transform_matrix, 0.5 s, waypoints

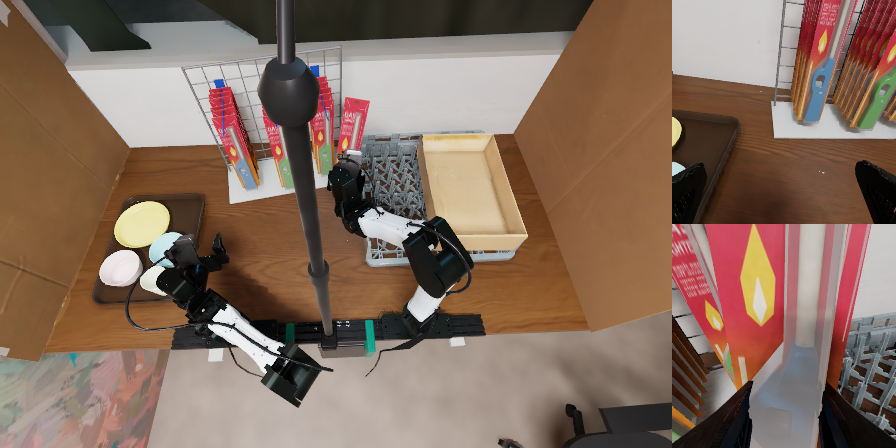R 435 -68 239, 98 -7 -21, -9 -99 -12, 37. L 223 337 200, 99 6 -13, 7 -99 12, 91. Camera -186 -19 976, 49 -1 -87, -4 -100 -1
right matrix: 0.196 -0.093 0.976 0.435 -0.135 -0.989 -0.067 -0.068 0.971 -0.119 -0.206 0.239; gripper: 0.037
left matrix: 0.125 0.073 0.989 0.223 0.129 -0.990 0.057 0.337 0.984 0.121 -0.133 0.200; gripper: 0.091

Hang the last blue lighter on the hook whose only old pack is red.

right matrix: -0.065 0.024 0.998 0.419 0.001 -1.000 0.024 -0.053 0.998 0.003 0.065 0.216; gripper: 0.000
left matrix: 0.126 0.071 0.989 0.223 0.129 -0.990 0.055 0.337 0.984 0.121 -0.134 0.200
